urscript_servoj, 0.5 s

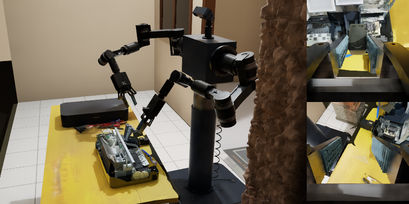R joints -6 55 -66 127 79 -85, 434 -107 182, -22 60 -77, 94 34 0, 49. L joints 18 62 -113 -39 83 -82, 452 116 118, 55 -6 -83, -10 -99 0, 30. Camera 950 1675 873, -32 -88 -34, -94 35 0
servoj([-0.1112, 0.9663, -1.1439, 2.2104, 1.3716, -1.4779]) # right
rq_move(108) # right
servoj([0.3185, 1.0805, -1.9771, -0.6774, 1.4470, -1.4371]) # left
rq_move(165) # left

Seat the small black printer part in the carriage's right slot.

rq_move(105) # right
servoj([0.3264, 1.0867, -1.9686, -0.6675, 1.4624, -1.4616]) # left
rq_move(180) # left
